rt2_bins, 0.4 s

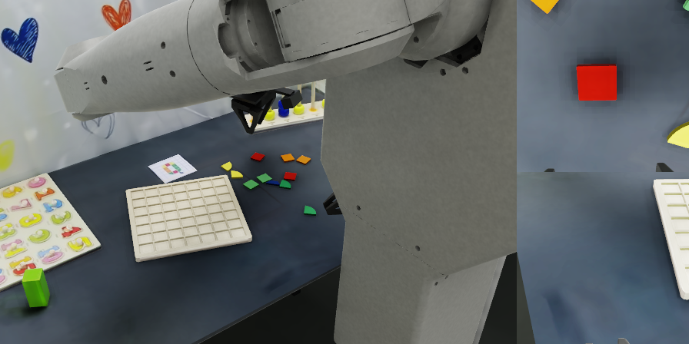R 190 -5 118, 38 86 -33, 91 -41 -1, 10. L 525 -101 93, 2 0 -100, -37 93 -1, 40. Camera -370 612 779, 63 -51 -58, -63 -78 0

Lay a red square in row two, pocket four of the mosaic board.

0 128 128 128 128 128 128 225 128 128 93 129 131 132 138
